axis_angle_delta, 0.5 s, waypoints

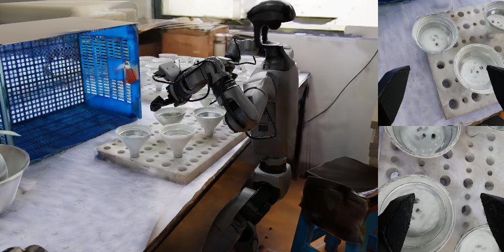R 241 -152 186, 17 58 -80, 98 -2 19, 66. L 232 274 243, 73 -34 -60, -38 -92 5, 82. Camera -302 1205 590, 41 -84 -36, -90 -44 0

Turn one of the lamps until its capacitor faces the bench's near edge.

right position: -2.8 -2.4 -2.9; rotation: -0.82 0.05 0.57 44.6; gripper: 6.6
